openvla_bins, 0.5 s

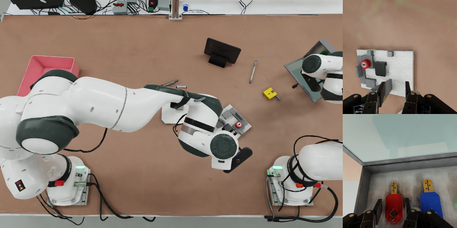R 802 -191 981, 79 -1 62, -29 -89 35, 42. L 216 117 883, 23 9 97, -75 65 12, 36. Camera 1036, 0 -36 -93

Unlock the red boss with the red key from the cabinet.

128 128 128 128 127 127 120 128 128 128 128 128 128 103
